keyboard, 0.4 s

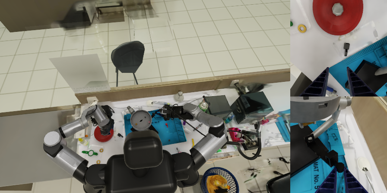R 65 1191 548, -81 54 23, 6 -32 95, 15. L -278 1151 384, 0 100 0, 40 0 92, 36. Camera 1323, -2 86 51, 100 2 0

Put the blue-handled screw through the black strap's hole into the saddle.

R> a42 r6 s34 x15
